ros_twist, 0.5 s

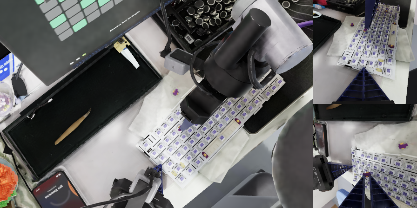R 231 -33 55, 2 56 -83, 15 -82 -55, 12. L 198 58 15, 35 -75 -56, -91 -43 1, 0. Camera 165 91 861, 16 -13 -98, -62 -78 0

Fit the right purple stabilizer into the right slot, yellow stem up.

right_twist: {linear: {x: -0.041, y: 0.021, z: -0.005}, angular: {x: -0.16, y: 0.42, z: -0.57}}
right_gripper: {position: 0.000}
left_twist: {linear: {x: 0.000, y: -0.002, z: 0.002}, angular: {x: -0.01, y: 0.00, z: 0.00}}
left_gripper: {position: 0.000}
